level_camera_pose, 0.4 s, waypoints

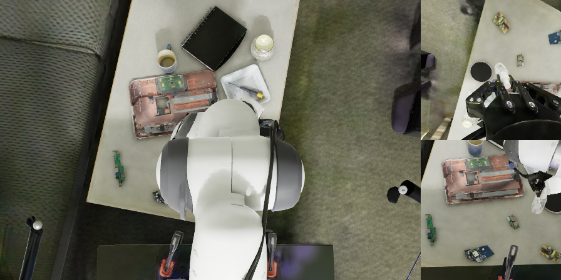R 69 1351 202, 1 100 -2, -99 0 -17, 28. Camera 1470, 0 99 15, 100 0 0
R517838301501600498401500483028

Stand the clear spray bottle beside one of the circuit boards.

R501834293500600500415500447000
